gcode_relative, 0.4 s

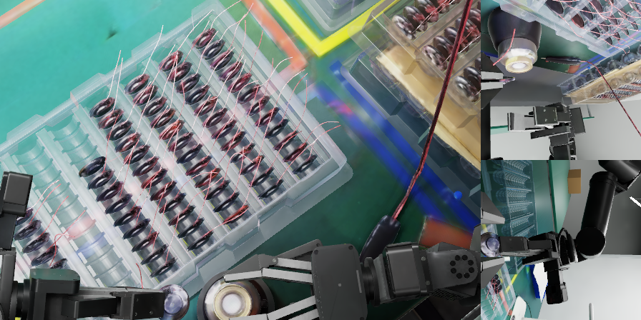R 223 7 177, 50 87 -3, 87 -50 0, 36. L 278 85 144, -57 -75 -33, -38 -12 92, 4. Camera 187 32 884, 21 -15 -97, -60 -80 0

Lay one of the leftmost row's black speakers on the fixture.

T1 G91 G1 X0.0 Y0.0 Z0.0 A0.0 B0.0 C0.0 S36.9
T2 G91 G1 X-20.0 Y-24.1 Z3.2 A-5.2 B13.5 C5.0 S0.0
